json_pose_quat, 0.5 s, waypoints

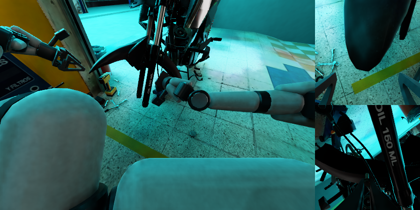R 525 34 510, 87 21 -44, 8 82 56, 8. L 549 429 580, 40 -58 -71, -78 -62 6, 89. Base. Camera 67 62 819, 69 0 -73, 0 -100 0
{"right": {"position": [0.525, 0.034, 0.510], "rotation": [0.475, 0.183, 0.828, 0.234], "gripper": 0.008}, "left": {"position": [0.549, 0.429, 0.580], "rotation": [0.191, 0.838, -0.391, 0.330], "gripper": 0.089}, "base": [0.000, 0.000, 0.000]}

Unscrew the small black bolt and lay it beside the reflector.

{"right": {"position": [0.485, -0.101, 0.375], "rotation": [0.367, 0.428, 0.805, 0.183], "gripper": 0.000}, "left": {"rotation": [0.191, 0.837, -0.392, 0.330], "gripper": 0.090}}
